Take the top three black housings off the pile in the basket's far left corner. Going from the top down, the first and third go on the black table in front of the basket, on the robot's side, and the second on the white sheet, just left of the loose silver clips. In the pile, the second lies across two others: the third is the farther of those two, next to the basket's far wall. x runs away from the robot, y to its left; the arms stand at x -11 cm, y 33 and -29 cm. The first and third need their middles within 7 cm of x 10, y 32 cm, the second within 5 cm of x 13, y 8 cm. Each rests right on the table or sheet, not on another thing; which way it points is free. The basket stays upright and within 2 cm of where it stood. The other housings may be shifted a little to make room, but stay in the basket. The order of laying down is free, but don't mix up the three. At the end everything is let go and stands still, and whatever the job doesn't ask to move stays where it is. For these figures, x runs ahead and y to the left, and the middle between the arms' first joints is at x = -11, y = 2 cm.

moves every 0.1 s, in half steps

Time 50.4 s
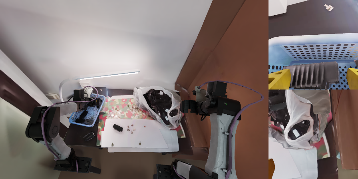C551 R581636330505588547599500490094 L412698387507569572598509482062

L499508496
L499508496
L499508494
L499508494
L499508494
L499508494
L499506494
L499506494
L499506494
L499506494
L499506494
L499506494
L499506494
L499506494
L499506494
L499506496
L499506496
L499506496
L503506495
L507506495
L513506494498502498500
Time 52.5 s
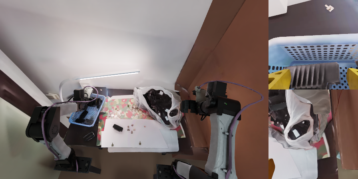C551 R581636330505588547599500490094 L412698387507569573598509482062

L520506495
L525506494497504496500
L529504494495504497500
L533506493495506497500
L533506493495506497500
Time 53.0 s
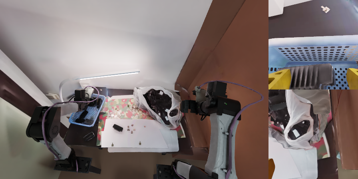C551 R581636330505588547599500490094 L414698387508568573598508482061

L527506494495498491500
L520506495494490483500
L516504496496490484492
L516504496496494488492
L518502498497500492488
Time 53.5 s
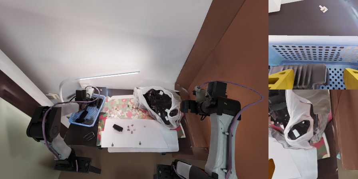C551 R581636330505588547599500490094 L416698387508569572599504485053

L522502497497502492492
L524502497497504494488
L528504496497504494492
L528504496497504494488
L527504494497504492492
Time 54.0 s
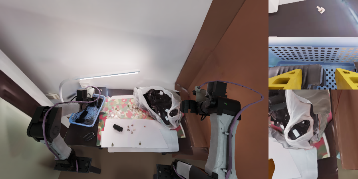C551 R581636330505588547599500490094 L417698387509569572599504485036

L522490499501504492500
L520476501503504494500
L521462503507504493500
L519448507511504492500
L519448507511504492500
L516448510513502492500
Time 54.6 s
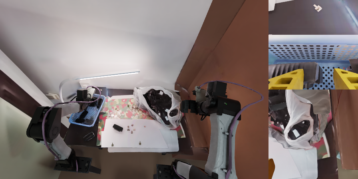C551 R581636330505588547599500490094 L418698385510570571599503484032

L514450514513502494500
L514450516515502494500
L514450516515502494500
L514450516515502494500
L510450517515502494500
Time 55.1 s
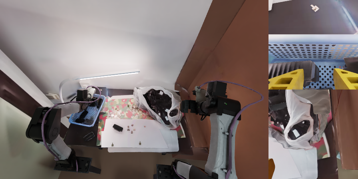C551 R581636330505588547599500490094 L420696385511569571599501483032

L507456519516500496500
L502468518512500498500
L500478516508500499500
L500484514506500499500
L500484514506500499500
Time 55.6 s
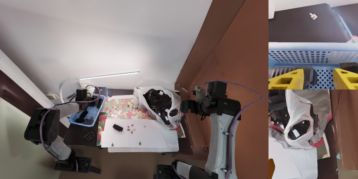C551 R581636330505588547599500490094 L420693386512567573599500483032

L500486512506500501500
L499490508
L499496504
hold
hold
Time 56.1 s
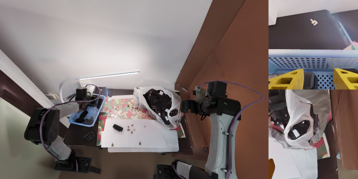C551 R581636330505588547599500490094 L420692387513565575599501483032

hold
hold
L490504497498498502528
L481508497498496502528
L477508495498494502515
L477510495498494502500
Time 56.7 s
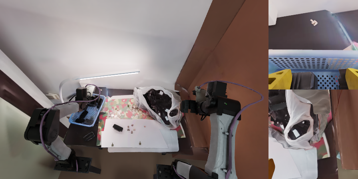C551 R581636330505588547599500490094 L420691387513565575599501483059

L471512494497494505500
L469514492497494505500
L468516490497494505500
L476516489496496503500
L482516488496496503500
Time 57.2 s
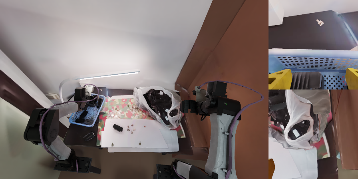C551 R581636330505588547599500490094 L417691388511565576599501485059

L486516488494496503500
L486518488494498503500
L488518488494498503500
L488518488494498503500
L490518487494498503500
L492516489
L495510493
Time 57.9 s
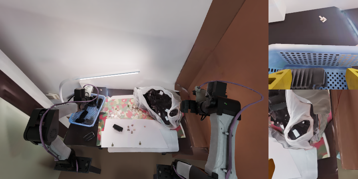C551 R581636330505588547599500490094 L416693387509566575599502486059

L497506496
L497504496
L499504496
L499504496
L502504498
hold
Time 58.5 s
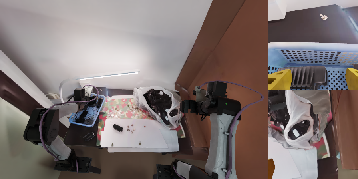C551 R581636330505588547599500490094 L416693386509566574599503486059

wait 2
L502510498498500498500
L502518498496500499500
L502522498
L500520498
L500526498494500499500
L500530500492500499500
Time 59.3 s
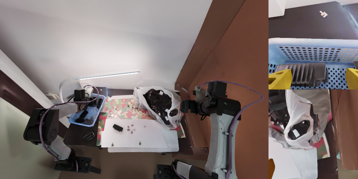C551 R581636330505588547599500490094 L416694386509567574599502486059

L500532500492500499500
L500534500492500499500
L500526502494500499500
L500520502
L498516502
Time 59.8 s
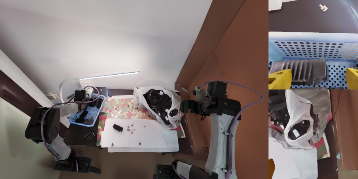C551 R581636330505588547599500490094 L416697385509569572599502486059

L498514502
L500514502
L501514504
L501512504
L500508502
L500508502
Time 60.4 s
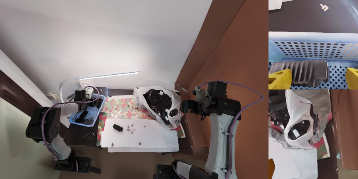C551 R581636330505588547599500490094 L415698386509569572599502486059

L502508500
L502508498
L501508496
L501508496
L501508496
L501506496
L501506494
L501506494
L501506494
L501506494
L501506494
L501506494
L501506494
L501506494
L501506494
L501506494
L503506495
L507506495
L511506494498502500492
L517506494498504500492
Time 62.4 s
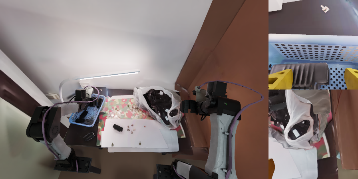C551 R581636330505588547599500490094 L415698386508569572599502486055

L519506493498504500488
L523506493496506501492
L527506492496506501490
L533506491498508500493
L530490496502508500500
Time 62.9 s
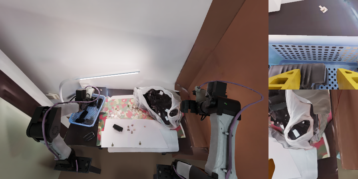C551 R581636330505588547599500490094 L416698386509569572599503485039

L526476500506506499500
L520464501508504499500
L521450505512504498500
L519452505512504498500
L516452510514504498500
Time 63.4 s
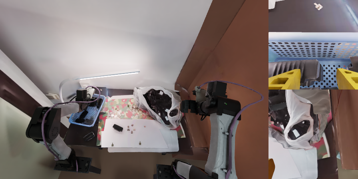C551 R581636330505588547599500490094 L418698385510570571599502484039

L512452514516502500500
L512452516516502500500
L512452516516502500500
L512452516516502500500
L510452517516502500500
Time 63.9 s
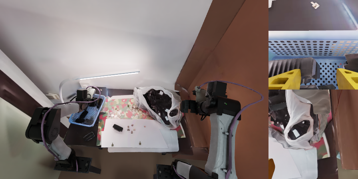C551 R581636330505588547599500490094 L419697384511571570598502482039

L505454520518500499500
L499462520516498500500
L499474518512498500500
L498484514508498501500
L497488510506498499500
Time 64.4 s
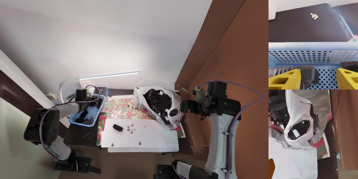C551 R581636330505588547599500490094 L420693386512567573598502482039

L497490508
L497494506
L497496505
L499498504
L498498502
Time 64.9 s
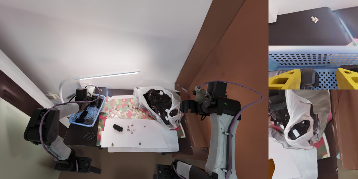C551 R581636330505588547599500490094 L420692386512566575598502483039

hold
hold
hold
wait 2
L486504498498492500523
L475506495498486498523
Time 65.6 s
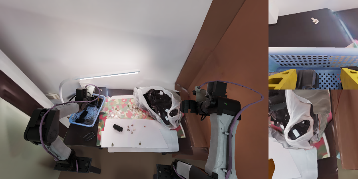C551 R581636330505588547599500490094 L420692387511565575599502484055

L469508496497484496513
L475508495498488498500
L473510494498486498523
L475510491498486498523
L473512492496486499513
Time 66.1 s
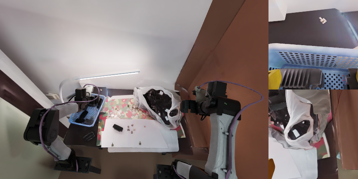C551 R581636330505588547599500490094 L417692387507565575600500490083

L470512490496486499500
L470514488496486499500
L474514487496488499500
L480514489496492499500
L486514488496494499500
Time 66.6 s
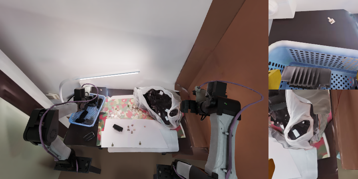C551 R581636330505588547599500490094 L414692387504565576600499496084

L488514488496496501500
L490514487
L490514487
L492514487
L495510491
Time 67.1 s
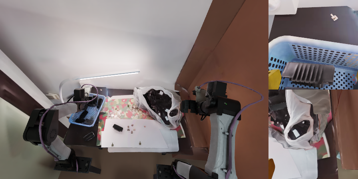C551 R581636330505588547599500490094 L412693386502566575600499498084

L497504494
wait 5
L500508500498500500500
L500516500496500501500
L500520500
L500526500494500499500
L500532500492500499500
L500538500490500499500
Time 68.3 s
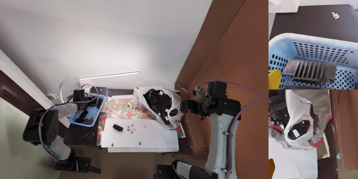C551 R581636330505588547599500490094 L412694386502567575600499498084

L500540500490500499500
L502536500490500499500
L502528500492500499500
L502524502494500499500
L502524502494500499500
L502524502494500499500
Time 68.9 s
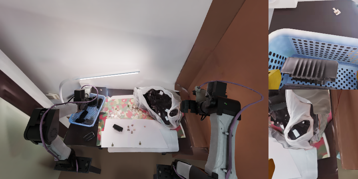C551 R581636330505588547599500490094 L412696385502568573600499498084

L502524502494500499500
L500518502
L501506504
L502504502
hold
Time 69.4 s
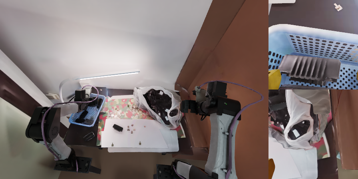C551 R581636330505588547599500490094 L412698385502569572600499499084

hold
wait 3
L504502497
L508502499498502500493
L512502498498504500493
L514502500498504500491
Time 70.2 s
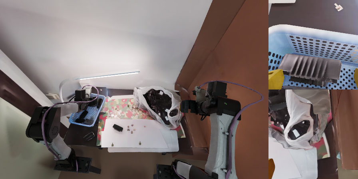C551 R581636330505588547599500490094 L412698386502570572600499499077

L514504498498504500494
L514504500500504502492
L518504499500506500495
L522504499500506500492
L526504500500508500494
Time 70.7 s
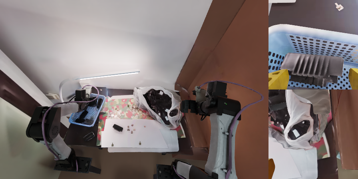C551 R581636330505588547599500490094 L412699386501570572600500499065

L524502501500508500500
L522502501500508500500
L522502499500508498500
L520502499500508498500
L520502499500508498500
L522502499500508498500
L520502499500506498500
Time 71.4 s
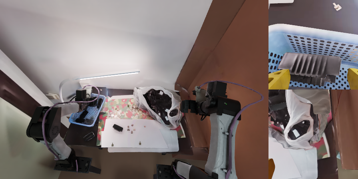C551 R581636330505588547599500490094 L413699386501570572600500499063

L516502500
L508502499
L504502499
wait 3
L502480502506502499500
L503458504512502498500
L503438506516502500500
L501416508522502499500
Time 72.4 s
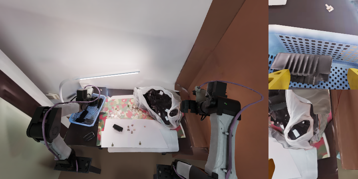C551 R581636330505588547599500490094 L416697386505569572600498495063

L488424512520490499495
L472440514516480498495
L456464516510466497489
L446474522507456495491
L439480523507452495487
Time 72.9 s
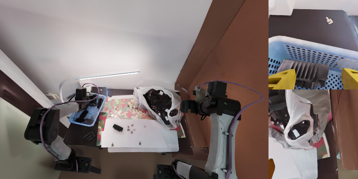C551 R581636330505588547599500490094 L415692388502566575600493503049

L438488521505452495491
L439492515504456497495
L449488511504466499500
L451484511506468501492
L453484511506470501492
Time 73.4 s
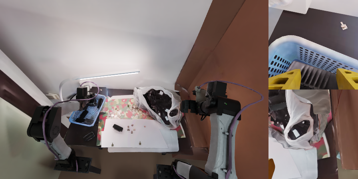C551 R581636330505588547599500490094 L412694390494567574598489517039

L451486511506468501495
L451486511506468501500
L451484509506468501500
L455482508506474503500
L458480506505478505500
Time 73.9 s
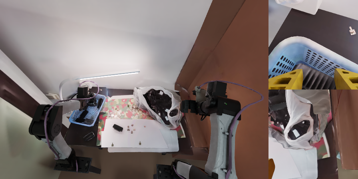C551 R581636330505588547599500490094 L409695391488567573595486528034

L462480503505482507500
L462480503505484507500
L464482503505486507500
L466482503505486507500
L468482504505488505500
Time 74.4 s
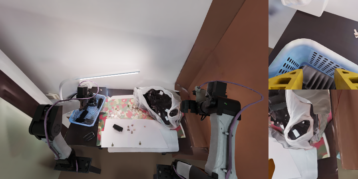C551 R581636330505588547599500490094 L407695391484567573594488531034

L476484503505490503500
L486486502505494503500
L496490501
L500492500
L504492501
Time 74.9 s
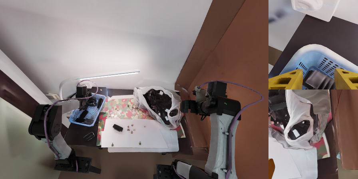C551 R581636330505588547599500490094 L404694392480566573593490535034

L504492501
L504492501
L504494501
L504494501
L504494501
L502494502
L502496500
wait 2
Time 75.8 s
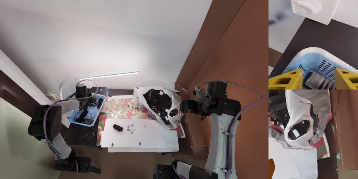C551 R581636330505588547599500490094 L404692392480564574593489535034

L502504498
L502506498
L502506498
L502506498
L501514496496502499500
L499522496494502499500
L499528494492502499500
L501526494492500499500
L499532494490500499500
